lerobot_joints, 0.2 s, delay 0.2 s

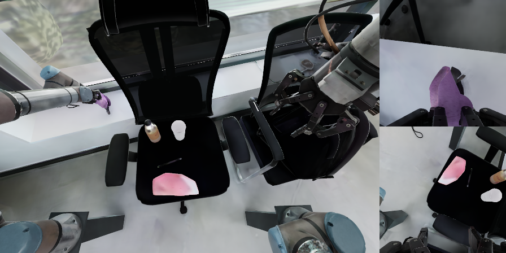R joints 102 -112 87 -66 -79 69, 258 -259 643, -2 17 -98, 83 56 8, 61. L joints 90 -44 88 -142 -108 -26, 723 547 130, 14 -31 -94, -40 85 -34, 17. Camera 88 -30 950, 47 -2 -88, -3 -100 0
{"right_j1.pos": 102.3, "right_j2.pos": -111.7, "right_j3.pos": 86.8, "right_j4.pos": -66.2, "right_j5.pos": -79.5, "right_j6.pos": 68.9, "right_grip.pos": 70, "left_j1.pos": 89.8, "left_j2.pos": -44.2, "left_j3.pos": 88.2, "left_j4.pos": -142.0, "left_j5.pos": -107.8, "left_j6.pos": -25.8, "left_grip.pos": 19}

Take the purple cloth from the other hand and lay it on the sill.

{"right_j1.pos": 102.3, "right_j2.pos": -111.7, "right_j3.pos": 86.8, "right_j4.pos": -66.2, "right_j5.pos": -79.5, "right_j6.pos": 68.9, "right_grip.pos": 70, "left_j1.pos": 90.0, "left_j2.pos": -43.5, "left_j3.pos": 88.5, "left_j4.pos": -142.8, "left_j5.pos": -107.9, "left_j6.pos": -25.5, "left_grip.pos": 0}
